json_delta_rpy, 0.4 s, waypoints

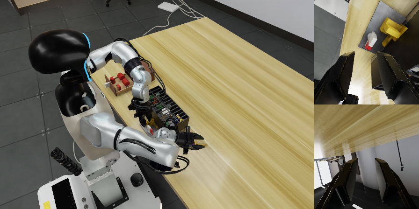R 325 -234 120, 81 -33 -48, 47 86 21, 27. L 202 -25 82, 2 -18 -98, 88 47 -7, 32. Camera -16 -480 790, 33 56 -76, 86 -51 0

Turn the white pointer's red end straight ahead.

{"right": {"position": {"x": 0.1, "y": 0.0, "z": 0.0}, "rotation": {"roll": 0.0, "pitch": 0.0, "yaw": 0.1}}, "left": {"position": {"x": 12.1, "y": -2.7, "z": -5.2}, "rotation": {"roll": 10.7, "pitch": 1.3, "yaw": -25.0}}}
